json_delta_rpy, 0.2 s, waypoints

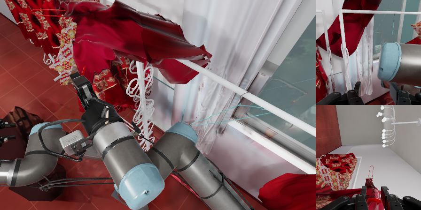R 60 327 1975, 45 89 -3, 7 -1 100, 29. L -91 705 1598, 70 -60 -38, -65 -76 0, 54. Camera -127 -2 2360, 48 26 -83, 48 -88 0

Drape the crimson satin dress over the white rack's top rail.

{"right": {"position": {"x": -1.8, "y": -0.2, "z": -2.4}, "rotation": {"roll": 0.0, "pitch": -0.5, "yaw": 0.4}, "grip": 0.00}, "left": {"position": {"x": 0.0, "y": 0.0, "z": 0.1}, "rotation": {"roll": -0.1, "pitch": -0.1, "yaw": 0.0}}}
